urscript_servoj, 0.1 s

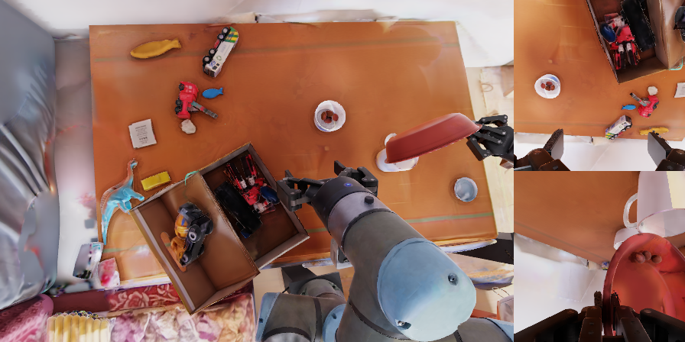R joints 99 -81 144 -217 -56 -18, 434 -29 232, 64 68 -37, -74 67 -4, 11. L joints 72 -126 111 -103 -82 -14, 374 446 430, 48 0 -88, 2 100 1, 88. Camera 335 601 964, 10 -11 -99, -19 -98 9
servoj([1.7270, -1.4121, 2.5159, -3.7905, -0.9711, -0.3106]) # right
rq_move(223) # right
servoj([1.2546, -2.2076, 1.9365, -1.7914, -1.4232, -0.2442]) # left
rq_move(0) # left

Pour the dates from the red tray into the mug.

servoj([1.7143, -1.2945, 2.5682, -4.0933, -0.9516, -0.2958]) # right
rq_move(254) # right
